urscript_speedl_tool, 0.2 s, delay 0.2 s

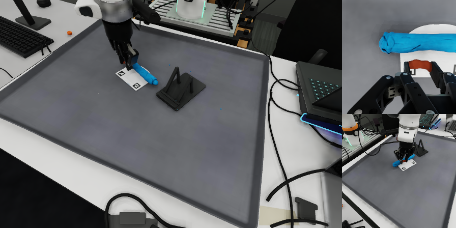R -147 370 461, -6 99 9, 66 11 -74, 36. Camera 414, 2 83 56, 100 -2 0

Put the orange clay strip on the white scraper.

speedl(in_tool([0.004, -0.001, 0.021, 0.00, 0.00, 0.00]), a=5)
rq_move(255)
